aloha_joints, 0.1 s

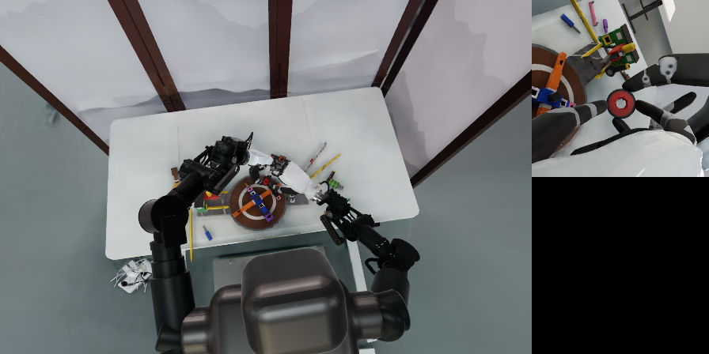R joints 33 -15 40 72 -103 -25 28, 418 -1 218, 7 90 -44, 44 36 82, 27, tips -30 130 184, -36 173 192, -34 130 137, -57 133 135, -75 133 133. L joints -107 8 26 -54 39 -40 -6, 421 4 219, -61 -20 -76, 61 -74 -30, 28, tips 48 127 182, 54 171 190, 48 129 136, 70 130 131, 89 132 128. Camera 40 19 1244, 36 -2 -93, -8 -100 -2
[-1.873, 0.147, 0.459, -0.950, 0.678, -0.695, -0.111, 0.30, 0.048, 0.127, 0.182, 0.054, 0.171, 0.190, 0.048, 0.129, 0.136, 0.070, 0.130, 0.131, 0.089, 0.132, 0.128, 0.572, -0.270, 0.692, 1.264, -1.795, -0.429, 0.490, 0.29, -0.030, 0.130, 0.184, -0.036, 0.173, 0.192, -0.034, 0.130, 0.137, -0.057, 0.133, 0.135, -0.075, 0.133, 0.133]

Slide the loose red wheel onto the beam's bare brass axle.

[-1.871, 0.148, 0.458, -0.952, 0.679, -0.694, -0.110, 0.00, 0.048, 0.127, 0.182, 0.054, 0.171, 0.190, 0.048, 0.129, 0.136, 0.069, 0.130, 0.131, 0.089, 0.132, 0.128, 0.573, -0.271, 0.692, 1.267, -1.795, -0.428, 0.488, 0.32, -0.030, 0.130, 0.184, -0.036, 0.173, 0.192, -0.034, 0.130, 0.137, -0.057, 0.133, 0.135, -0.075, 0.133, 0.133]
